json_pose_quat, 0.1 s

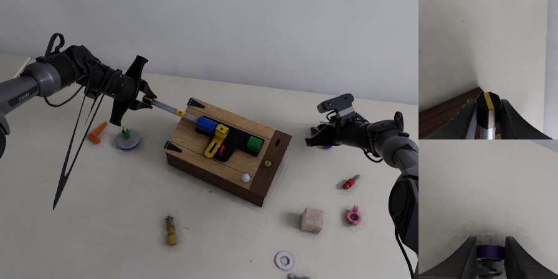R 593 -245 24, 59 40 -70, 56 -83 1, 23. L 517 192 123, 45 -40 -80, 79 -24 56, 20. Camera 9 -63 697, 59 12 -80, 20 -98 0
{"right": {"position": [0.593, -0.245, 0.024], "rotation": [0.111, -0.881, -0.274, -0.371], "gripper": 0.023}, "left": {"position": [0.517, 0.192, 0.123], "rotation": [0.308, 0.785, 0.532, 0.075], "gripper": 0.020}}

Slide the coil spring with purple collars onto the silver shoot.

{"right": {"position": [0.591, -0.244, 0.052], "rotation": [0.112, -0.881, -0.275, -0.367], "gripper": 0.000}, "left": {"rotation": [0.308, 0.785, 0.533, 0.074], "gripper": 0.000}}
